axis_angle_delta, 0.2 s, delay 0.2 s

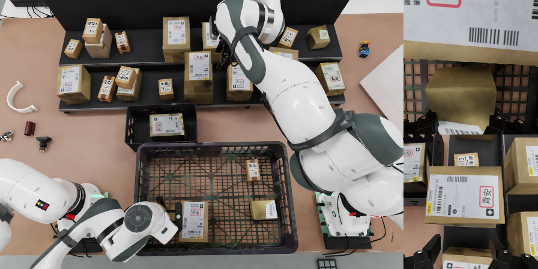R 499 -33 272, -1 34 -94, 100 3 0, 71. L -66 188 41, 3 -4 -100, -100 -3 -2, 61. Camera -90 32 1040, 34 0 -94, -1 -100 -1

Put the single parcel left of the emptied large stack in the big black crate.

right gripper: 7.1
left position: -0.1 1.3 -2.8; rotation: 0.84 0.50 0.21 2.4; gripper: 8.9
